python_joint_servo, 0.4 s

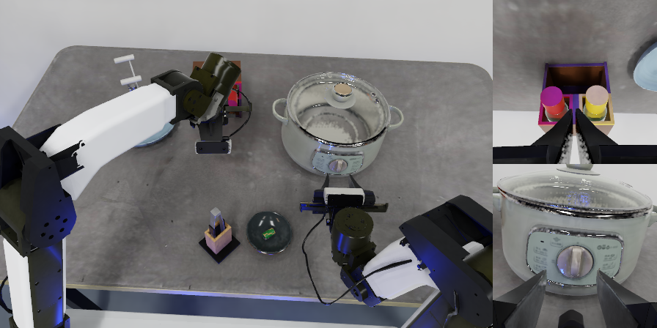R joints 28 95 11 75 32 2, 344 -215 98, 98 -4 -17, -2 -100 8, 41. L joints -35 115 102 -42 -23 150, 463 61 163, 63 1 -78, -4 100 -2, 0. Camera -78 -30 726, 58 2 -81, 5 -100 1
right.servo_j([0.487, 1.650, 0.193, 1.309, 0.552, 0.031])
right.gripper.move(0.041)
left.servo_j([-0.607, 2.006, 1.781, -0.733, -0.397, 2.615])
left.gripper.move(0.000)

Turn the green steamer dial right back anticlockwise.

right.servo_j([0.526, 1.508, 0.165, 1.185, 0.602, 0.041])
right.gripper.move(0.042)
